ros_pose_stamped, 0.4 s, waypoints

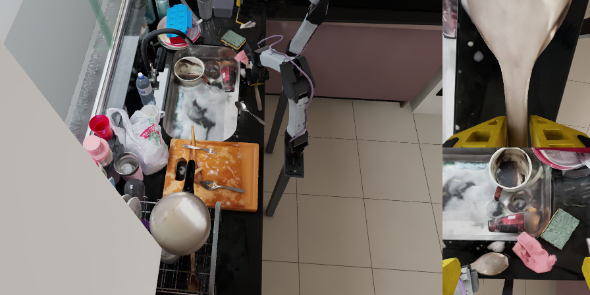R 276 -269 310, 46 1 -89, 4 -100 1, 94. L 181 -100 57, 3 -20 -98, -98 -19 1, 18. Camera 265 912 1379, 3 -45 -89, -100 -7 0
right_pose: {position: {x: 0.2762, y: -0.2687, z: 0.3096}, orientation: {x: 0.972, y: 0.019, z: 0.235, w: 0.000}}
right_gripper: {position: 0.0944}
left_pose: {position: {x: 0.1814, y: -0.1000, z: 0.0574}, orientation: {x: 0.768, y: -0.632, z: 0.075, w: 0.067}}
left_gripper: {position: 0.0177}

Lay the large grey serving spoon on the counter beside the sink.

left_pose: {position: {x: 0.1784, y: -0.1227, z: 0.0157}, orientation: {x: 0.745, y: -0.656, z: 0.091, w: 0.083}}
left_gripper: {position: 0.0000}
